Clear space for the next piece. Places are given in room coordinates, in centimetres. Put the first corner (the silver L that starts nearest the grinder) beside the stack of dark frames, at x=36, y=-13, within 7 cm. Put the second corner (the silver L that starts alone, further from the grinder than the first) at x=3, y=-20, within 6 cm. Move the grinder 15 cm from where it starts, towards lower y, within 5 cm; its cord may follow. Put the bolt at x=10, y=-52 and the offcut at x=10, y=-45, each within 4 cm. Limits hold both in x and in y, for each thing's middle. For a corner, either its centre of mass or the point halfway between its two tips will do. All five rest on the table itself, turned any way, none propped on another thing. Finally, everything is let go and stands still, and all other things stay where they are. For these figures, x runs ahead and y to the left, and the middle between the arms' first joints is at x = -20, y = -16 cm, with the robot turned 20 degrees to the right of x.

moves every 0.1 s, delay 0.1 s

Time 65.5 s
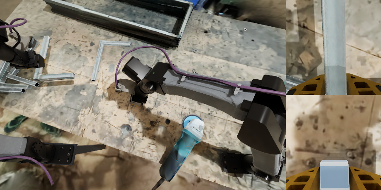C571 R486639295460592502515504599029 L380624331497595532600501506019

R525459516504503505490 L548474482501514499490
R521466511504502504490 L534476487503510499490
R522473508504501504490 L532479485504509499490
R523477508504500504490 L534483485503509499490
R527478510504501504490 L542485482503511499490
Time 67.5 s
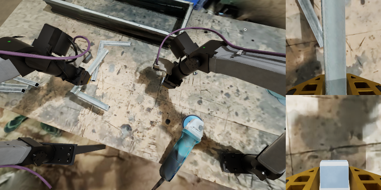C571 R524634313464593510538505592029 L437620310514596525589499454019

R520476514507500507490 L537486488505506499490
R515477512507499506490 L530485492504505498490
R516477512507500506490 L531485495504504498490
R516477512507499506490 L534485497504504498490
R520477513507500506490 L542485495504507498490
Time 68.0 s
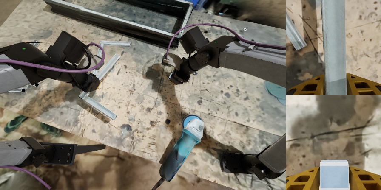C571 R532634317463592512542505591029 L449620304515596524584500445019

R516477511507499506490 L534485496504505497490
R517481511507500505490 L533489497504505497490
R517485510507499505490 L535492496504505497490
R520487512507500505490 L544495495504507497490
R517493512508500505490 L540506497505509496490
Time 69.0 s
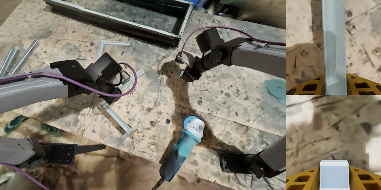C571 R545640323464592516549504587029 L467633297518596519571501429019

R496501505506498505490 L512513507505506494490
R496502504505498504490 L511513506504506495490
R496502504505498504490 L510510505504505495490
R497501504504498504490 L511503505503504495490
R497502502503498503490 L511500505503504495490
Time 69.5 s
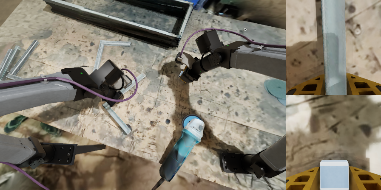C571 R545641324463591519549502587029 L468640297519596520568502426019

R497503502503498503490 L510500505503503495490
R498504501503498503490 L509503504503503495490
R498504501503498503490 L508505502502502496490
R498504501503498503490 L508505502502502496490
R497503502503498503490 L507504502501502497490
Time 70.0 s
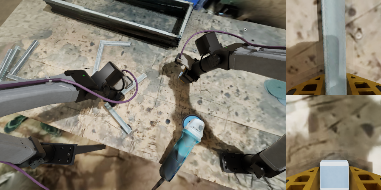C571 R545643324463591519549502587029 L469642298522595522567502426019

R497501502503498503490 L505503500501502497490
R498500501503498503490 L504501499
R498499501503498503490 L503501498
R498499501502498503490 L502500499
R498498501502498503490 L502500499
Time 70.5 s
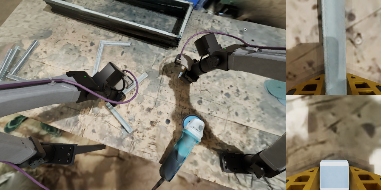C571 R545644324463591519549502587029 L470643299523595522567501426019

R498498501502498503490 L502500499
R498498501503498503490 L502500499
R498498501503498503490 L502500499
R498498501502498503490
R498498501502498503490
R498498501502498503490
R498498501502498503490
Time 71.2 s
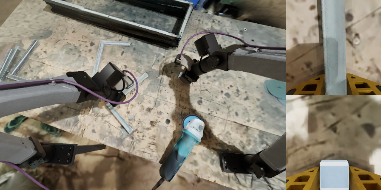C571 R545644324462591519549502587029 L471643298525594522566500425019

R498498501502498503490
R498498501502498503535 L500499500500500500534
R498498501502498502535 L499499500500500500534
R498498501502498501528 L499499500500500500526
R499498500
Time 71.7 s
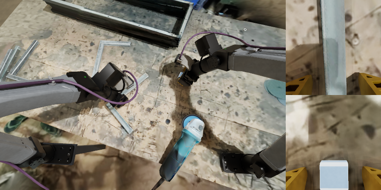C571 R545644324461590519548502588062 L471643298525594522565500424051

hold
hold
hold
R500489499 L499494499
R500480500 L499489499
R499465500 L499482499
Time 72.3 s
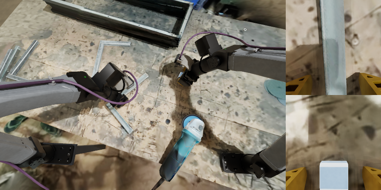C571 R545644324461590519548502588062 L471643298525594522565500424051

R499450500 L499475499
R499444502 L501471501
R499433501504491500508 L503461503
R500429497503483497508 L503455503
R502426491502477495512 L501448501500497499500
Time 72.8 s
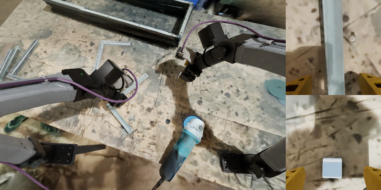C571 R543629327460590519542500591070 L471637298525595521565500424051

R504427483500475494508 L499443500500494500500
R507446464497475492512 L490444500499492501500
R508463449495475491508 L480448500499490501500
R509479446494479491500 L476459499499491502500
R506479444497480493508 L467470503499490502500
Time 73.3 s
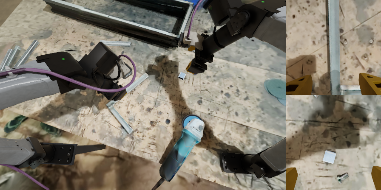C571 R544612322462592510515496599085 L470619299526594523568499427051

R504480442500479494508 L461477507499490502500
R505484445500481495500 L461481507499490502500
R505487446500481494500 L459485506500491502500
R506490447500481494500 L457490503499493502500
R506491450500482494500 L459495502499494502500
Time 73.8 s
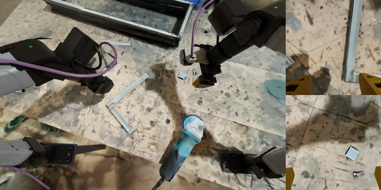C571 R543609305464593501491495600092 L457614304523594527577500436051

R508490449501481493500 L458496502498494502500
R509490448502481493500 L459495501498495501500
R510491451501483492500 L463495500498496501500
R510492450501482492500 L463495500498496501500
R511493449501481492500 L464495499498497501500
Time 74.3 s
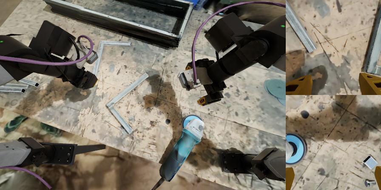C571 R542608291468594495470494595092 L443613308519594529582501443051

R513494452501483492500 L467496498498497500500
R513493450501483491500 L469496497498497500500
R513493450501482491500 L471496497498498500500
R514494453501483491500 L475496497
R515496451501483491500 L476497496498498500500
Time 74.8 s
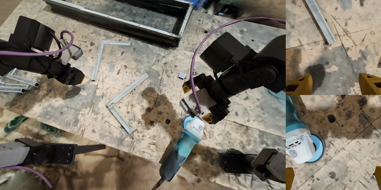C571 R541607273475596490446495584092 L429612312517594530586501449051

R516497451501483491500 L478497495
R516497454501484491500 L481496494498499500500
R515503461501485491500 L484496494498499500500
R515508470501487492500 L489496494
R514511474501489492500 L490496494498499499500
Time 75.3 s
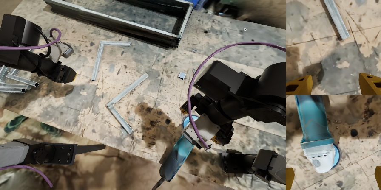C571 R541610258483598486429498571092 L422612313515594530587501452051

R512508480502490494500 L491496494
R509503486503493496500 L493496493
R507502492504495498500 L495496493
R506502495504496498500 L496496492
R505502496504497498500 L496496493
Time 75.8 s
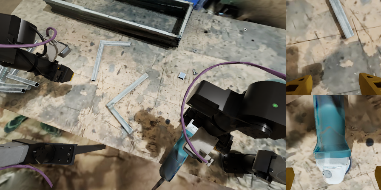C571 R542614252489598483424502564092 L420612313516594530588501452051

R505502496504497498500 L496496493
R505504496503497498500 L496495493499499500500
R506505497503497498500 L496495493
R506502498503498498500 L496496493
R506499498503498498500 L496496493
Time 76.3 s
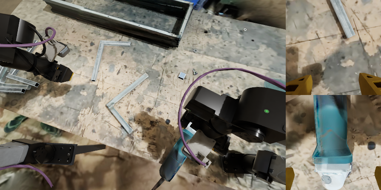C571 R541617251489598484422502563092 L419612313516594530588501452051

R506497498503498498500 L496496493
R507497498502498498500 L497496493
R507498498502499498500 L497496493
R507497498502499498500 L497497493
R508497498502499498500 L498498494
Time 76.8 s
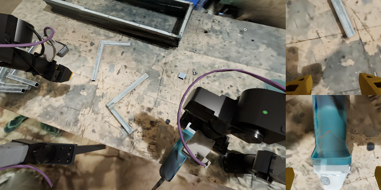C571 R541617251489598485422501562092 L419612313516594531588501453051

R508497498502499497500 L498498494
R508497498502499497500 L498498494
R508497498502499497500 L498498494
R508497498502499497500 L498498495
R508497498502499497500 L498498495
R507497498 L499499496
R507497497 L499499496
R507497497 L499499497
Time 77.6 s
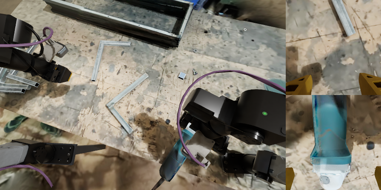C571 R541617252490599487421500561092 L418612312515594530588501453051

R506497497 L499499497
R506497497 L499499497
R506497497 L499499497
R506497496 L500499497
R506497496 L500499497
R505497497 L500499498
R505497497
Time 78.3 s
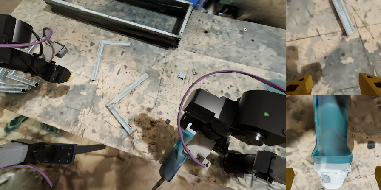C571 R542617252490599487421501561092 L418611312515594530588501453051

R504498498
R504498498
R504498498
R504498498
R504498498
R504498498
R503498498
R502499499
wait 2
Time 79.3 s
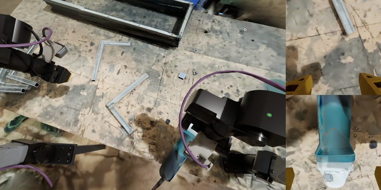C571 R543617251491599486421502561092 L418611312515594530588500453051

hold
R497509496
R493519493500501500500
R490530490500502501500
R485534493501504502500
R482531498502505504500
R480527501502505504500
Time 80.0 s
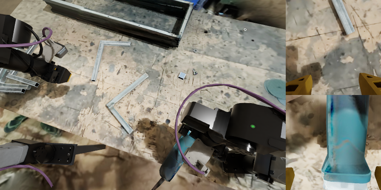C571 R543625246494599485420504559092 L418611312515594530588500453051

R482526502501505504500
R484524501501504503500
R486521501501504502500
R486517501501504502500
R487516502501504502500
